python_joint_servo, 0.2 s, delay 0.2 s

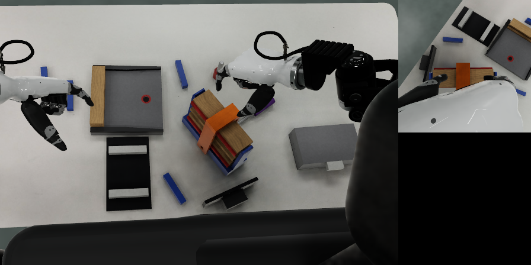R joints 84 -28 -1 101 -66 13 -25, 361 -1 202, -27 41 -87, 83 56 1, 58, tips -35 106 225, -28 178 203, -40 120 159, -60 125 150, -80 130 142. L joints -51 69 -20 -79 86 -37 -35, 318 287 177, -45 -68 -57, 89 -38 -25, 93, tips 34 83 226, 22 197 199, 41 123 159, 61 128 151, 82 134 144. Camera 5 181 879, 39 -16 -91, -6 -99 14
right.servo_j([1.458, -0.487, -0.011, 1.762, -1.159, 0.232, -0.444])
right.gripper.move(0.058)
right.move_thumb(-0.035, 0.106, 0.225)
right.move_index(-0.028, 0.178, 0.203)
right.move_middle(-0.040, 0.120, 0.159)
right.move_ring(-0.060, 0.125, 0.150)
right.move_little(-0.080, 0.130, 0.142)
left.servo_j([-0.885, 1.200, -0.348, -1.385, 1.495, -0.646, -0.619])
left.gripper.move(0.093)
left.move_thumb(0.034, 0.083, 0.226)
left.move_index(0.022, 0.197, 0.199)
left.move_middle(0.041, 0.123, 0.159)
left.move_ring(0.061, 0.128, 0.151)
left.move_little(0.082, 0.134, 0.144)

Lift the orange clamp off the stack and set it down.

right.servo_j([1.357, -0.424, -0.075, 1.704, -1.265, 0.143, -0.418])
right.gripper.move(0.063)
